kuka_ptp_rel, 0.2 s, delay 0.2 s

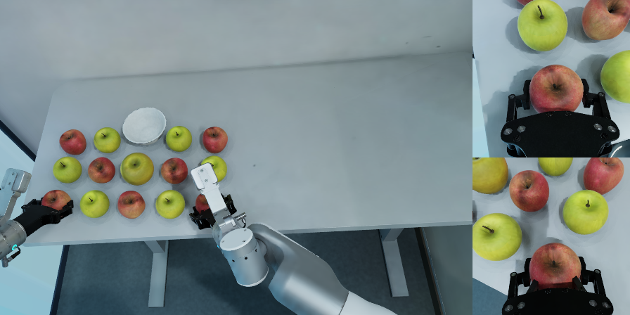R joints 43 1 -62 -74 63 39 -41, 544 127 33, 68 35 -64, 46 -89 0, 58. L joints -32 66 42 -69 -60 24 -20, 560 490 34, 75 -16 -64, -22 -98 0, 58. Camera 163 -6 874, 51 8 -85, 1 -100 -8

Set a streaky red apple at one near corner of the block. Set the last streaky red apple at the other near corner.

R: PTP_REL {A1 0.06, A2 0.05, A3 -0.01, A4 -0.21, A5 0.20, A6 0.04, A7 -0.17}
R: GRIP(70.8)
L: PTP_REL {A1 0.11, A2 0.00, A3 -0.02, A4 -0.01, A5 -0.02, A6 -0.09, A7 0.03}
L: GRIP(71.2)
